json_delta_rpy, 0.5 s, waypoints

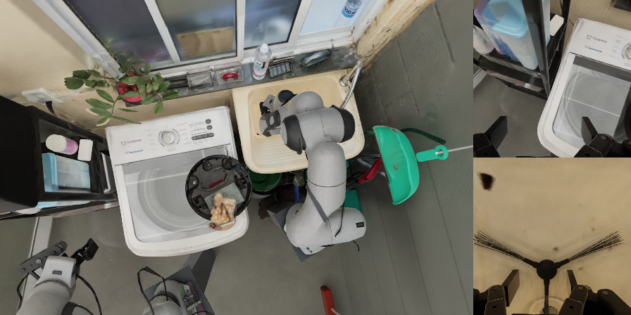R 481 -516 -177, -2 0 -100, 94 -34 -2, 60. L 342 385 383, 43 -1 -90, -1 -100 0, 88. Camera 232 -130 1311, 12 -7 -99, -50 -87 0

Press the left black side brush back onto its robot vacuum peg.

{"right": {"position": {"x": 4.5, "y": -1.4, "z": -3.4}, "rotation": {"roll": -0.3, "pitch": -1.0, "yaw": -0.1}}}
